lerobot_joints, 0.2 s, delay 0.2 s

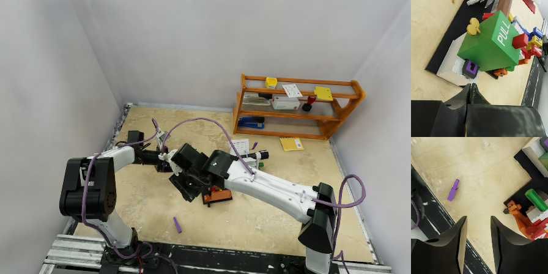R joints 68 114 107 -54 -2 8, 181 125 165, 16 46 -87, 85 -51 -12, 30. L joints 6 98 52 -23 67 22, 310 191 96, 24 -90 -37, -62 -44 65, 0. Camera -83 53 819, 62 4 -79, 8 -100 2
{"right_j1.pos": 68.4, "right_j2.pos": 113.9, "right_j3.pos": 107.0, "right_j4.pos": -53.8, "right_j5.pos": -2.0, "right_j6.pos": 8.3, "right_grip.pos": 34, "left_j1.pos": 5.5, "left_j2.pos": 97.9, "left_j3.pos": 52.3, "left_j4.pos": -22.8, "left_j5.pos": 66.6, "left_j6.pos": 22.4, "left_grip.pos": 0}

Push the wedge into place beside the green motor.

{"right_j1.pos": 76.2, "right_j2.pos": 118.7, "right_j3.pos": 105.0, "right_j4.pos": -51.5, "right_j5.pos": 12.3, "right_j6.pos": 29.3, "right_grip.pos": 34, "left_j1.pos": 5.5, "left_j2.pos": 97.9, "left_j3.pos": 52.3, "left_j4.pos": -22.8, "left_j5.pos": 66.6, "left_j6.pos": 22.4, "left_grip.pos": 0}
